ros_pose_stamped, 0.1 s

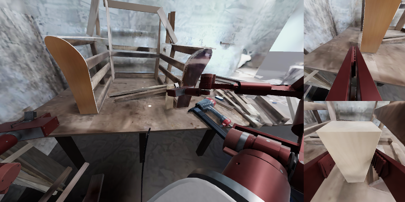R 551 -571 184, 91 -18 -38, -18 -98 4, 53. L 657 153 172, 91 -32 -25, -33 -95 0, 0. Base. Head -36 33. Camera 86 -31 508, 67 -52 -53, -58 -81 6
right_pose: {position: {x: 0.5508, y: -0.5708, z: 0.1839}, orientation: {x: 0.828, y: -0.065, z: 0.553, w: 0.065}}
right_gripper: {position: 0.0527}
left_pose: {position: {x: 0.6574, y: 0.1530, z: 0.1721}, orientation: {x: 0.781, y: -0.129, z: 0.602, w: 0.103}}
left_gripper: {position: 0.0000}
base: {forward: 0.0000, left: 0.0000, turn_left: 0.000}
head: {pan: -0.628, tilt: 0.575}

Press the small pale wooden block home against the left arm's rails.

right_pose: {position: {x: 0.5512, y: -0.5715, z: 0.1809}, orientation: {x: 0.828, y: -0.064, z: 0.553, w: 0.065}}
right_gripper: {position: 0.0117}
left_pose: {position: {x: 0.6576, y: 0.1529, z: 0.1720}, orientation: {x: 0.781, y: -0.129, z: 0.603, w: 0.102}}
